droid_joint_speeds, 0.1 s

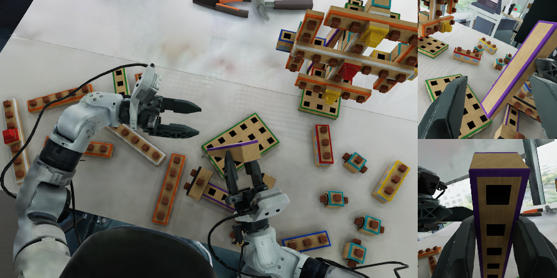R joints -37 -51 82 -18 32 -52 -51, 276 -40 176, 84 44 31, 52 -81 -26, 31. L joints -47 47 -15 9 -54 39 -63, 322 52 179, 15 -98 -9, -93 -17 33, 55. Camera 90 -33 687, 37 9 -92, 24 -97 0

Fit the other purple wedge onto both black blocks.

[0.08, -0.43, -0.10, -0.32, -0.58, 0.37, -0.21, 1.00, -0.15, -0.21, 0.14, 0.27, -0.44, 0.48, 0.11, 0.33]
